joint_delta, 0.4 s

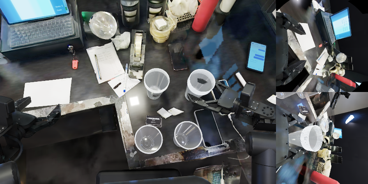R joints 11 -19 -17 -116 -7 22 66, 445 -203 83, 54 78 -32, 82 -57 0, 76. L joints 23 13 30 -155 -1 73 -43, 371 340 110, 79 -18 -58, -23 -97 -2, 108. Camera 154 10 747, 37 0 -93, 1 -100 0

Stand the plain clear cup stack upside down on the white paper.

R503500494479492520501487 L489484508502517500488484
